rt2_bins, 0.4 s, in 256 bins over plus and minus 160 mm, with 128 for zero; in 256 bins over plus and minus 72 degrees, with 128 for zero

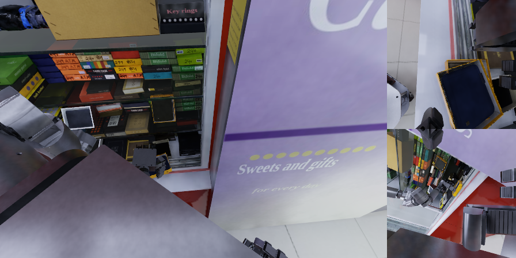R 231 -60 181, 25 96 14, 13 -18 98, 121, tips -60 -29 152, -101 -168 146, -76 -187 143, -6 -90 63. L 308 460 89, -3 -9 -100, 37 92 -10, 121, tips -60 51 145, -91 187 128, -70 212 122, -11 105 33. Base. Head 34 49. Camera 49 36 879, 54 37 -75, 57 -82 0

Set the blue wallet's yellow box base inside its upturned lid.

0 128 128 128 128 128 128 0 128 128 128 128 128 128 128 128 128 128 128 128 127 127 123 129 128 131 10 128 128 128 128 128 128 128 128 128 128 128 128 128 128 128 128 128
